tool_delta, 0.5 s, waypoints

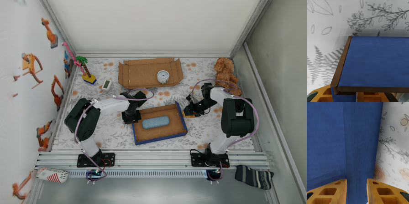R 191 877 418, -66 74 -15, 72 67 16, 21. L -120 921 393, -3 100 -3, 98 3 20, 8. Camera 946, 0 87 50, 100 0 0

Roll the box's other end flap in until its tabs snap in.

R500489511489501501523 L502501500499500501492
